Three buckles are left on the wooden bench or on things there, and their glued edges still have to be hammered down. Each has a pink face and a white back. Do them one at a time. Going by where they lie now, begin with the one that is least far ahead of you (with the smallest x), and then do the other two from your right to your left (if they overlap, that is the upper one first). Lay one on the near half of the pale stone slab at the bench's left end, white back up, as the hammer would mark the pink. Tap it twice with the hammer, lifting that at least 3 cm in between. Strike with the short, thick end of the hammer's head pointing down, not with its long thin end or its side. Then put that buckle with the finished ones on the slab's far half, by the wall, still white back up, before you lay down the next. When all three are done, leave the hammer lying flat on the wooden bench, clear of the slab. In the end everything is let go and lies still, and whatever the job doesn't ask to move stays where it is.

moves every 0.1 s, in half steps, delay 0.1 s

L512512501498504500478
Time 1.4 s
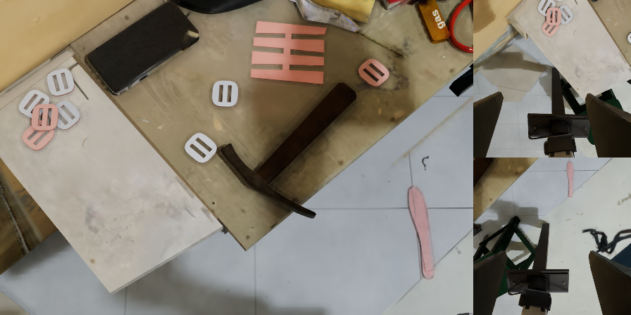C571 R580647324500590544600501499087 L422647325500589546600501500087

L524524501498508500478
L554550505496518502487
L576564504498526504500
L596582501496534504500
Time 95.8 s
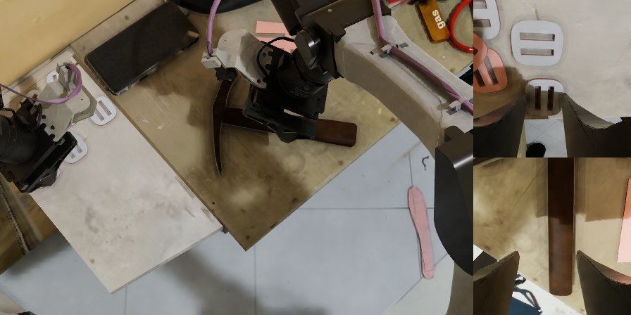C571 R514704339460592502519506598060 L428720324530593521564497423037

R483426521515498517500 L495488516508500498490
R477436521515498515500 L495488514506500498490
R477436521515498515500 L495488512
R477436521515500515500 L495488512
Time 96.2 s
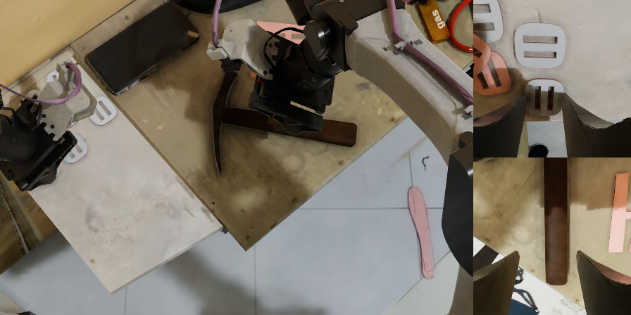C571 R515702339461592501519507598060 L428720324531593522563497423037

R475436521515500517500 L495488512
R479444517513500515500 L495488512
R485462511509500512500 L497488512
R492482504502500506500 L497490512
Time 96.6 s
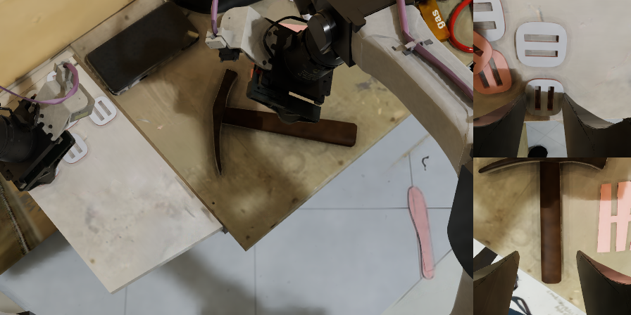C571 R513695341455589507518502598060 L427720325531592523564497423037

L499492510
L498496504
R502506502
R502506502
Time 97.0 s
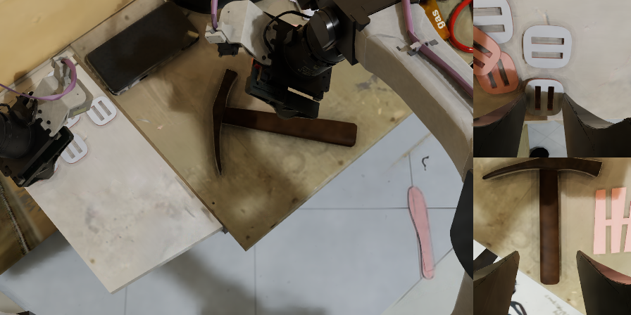C571 R512694342454588507517501598060 L427719326532592524564498423037

R502506500
R500506500
R500506500
R500506500
R500506500
R500506500
R500506500 L500498500500498500516
R500506498 L500498502500500500516
R502508498 L500498500500498500512
R502506498
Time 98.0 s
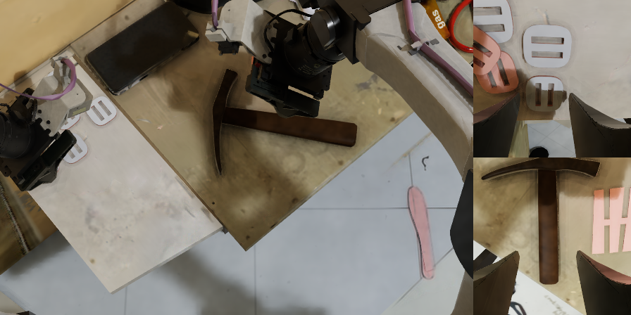C571 R512694342454588507517501598060 L427719326532592524564498423051

R500506498
R500504498
hold
hold
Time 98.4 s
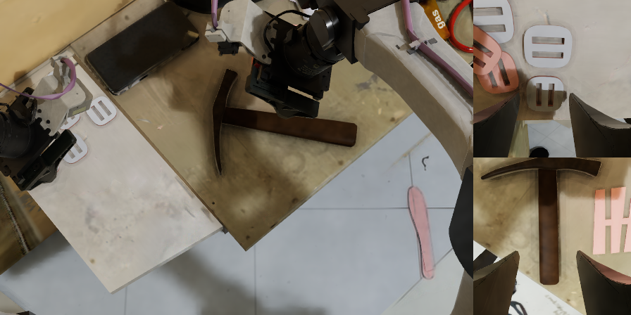C571 R512694342454588507518502598060 L427719326532592524564498423051

L500486500
L500470500
L500454500
L500442504506500502500
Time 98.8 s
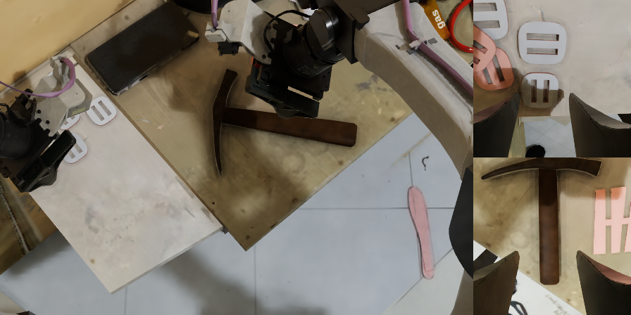C571 R512694342454588507518502598060 L427716325532592521564495424051

L505418482508500504500
L510400459506502502500
L512402455508502504500
L510418467510502503500
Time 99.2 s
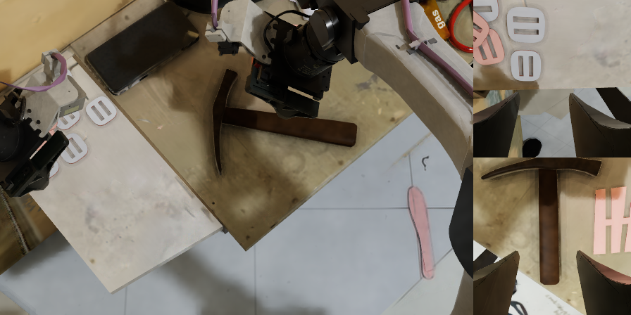C571 R512694342454588507518502598060 L429704319532592521565495424051

L505456482506502502500
L502482494
L502494502
hold
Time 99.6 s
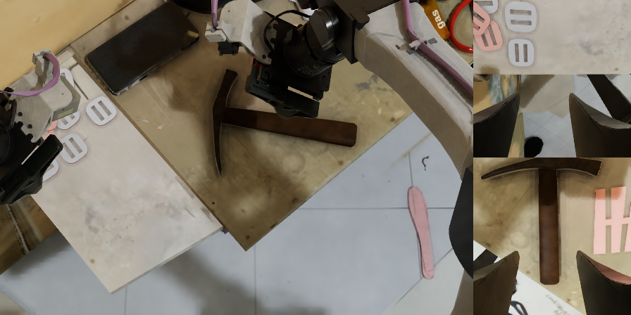C571 R512694342454589507518502598060 L429696315531592524565498424051

hold
hold
L502496502
hold
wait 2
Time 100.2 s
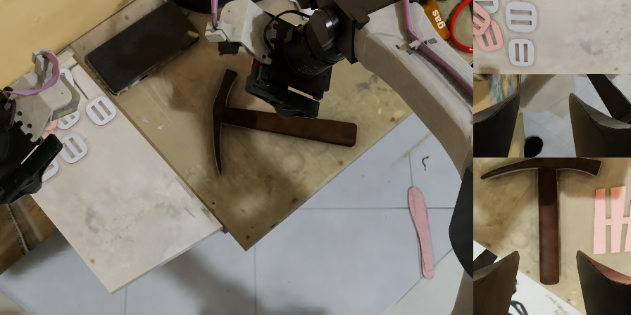C571 R512694342454589507518502598060 L429696315531592524565498424051

hold
hold
hold
hold
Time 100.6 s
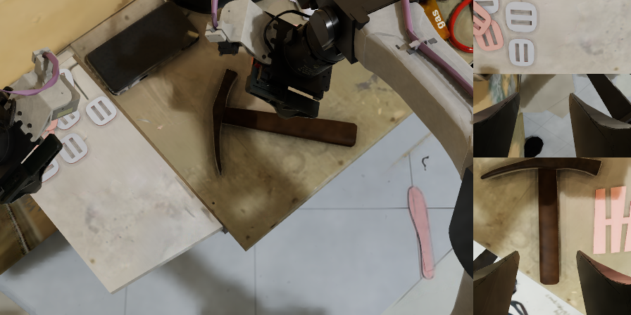C571 R512694342454589507518502598060 L429696315531592524565498424051

hold
hold
hold
hold
